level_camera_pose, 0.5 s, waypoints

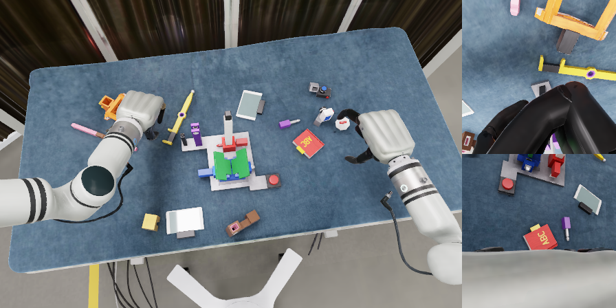R 260 612 272, -57 80 18, -20 -34 92, 84, tips -24 80 127, -34 149 136, -30 86 77, -42 86 60, -61 81 54. L -181 657 321, 26 96 -5, 19 0 98, 24, tips 9 94 110, 33 116 140, 31 83 84, 45 84 67, 61 81 58. Camera 760, 0 93 36, 100 0 0
R565653318443580518480466592084t500500500i500500500m500500500r500500500l500500500 L455664330526596495519500598024t500500500i500500500m500500500r500500500l500500500

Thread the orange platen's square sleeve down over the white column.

R584646318449583524478461589091 L445668341500600500545500589032t500500499
